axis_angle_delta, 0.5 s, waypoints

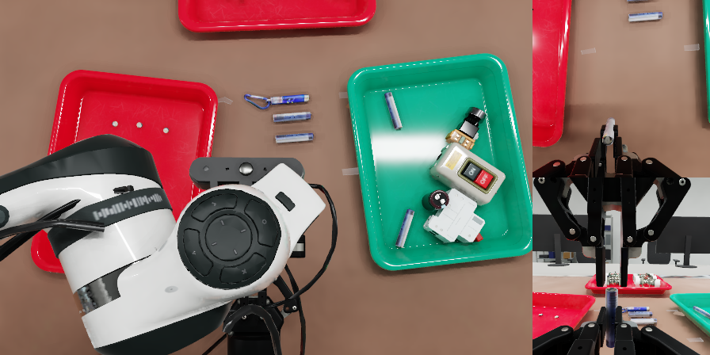R 307 15 110, 100 -1 0, -1 -100 0, 13. L 312 14 158, 0 0 -100, -2 -100 0, 19. Camera 307 -18 865, 14 2 -99, -2 -100 -2

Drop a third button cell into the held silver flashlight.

right position: 0.0 0.0 0.0; rotation: -0.68 0.60 0.42 0.1; gripper: 0.0
left position: 0.1 1.2 1.4; rotation: -0.08 0.88 -0.47 0.1
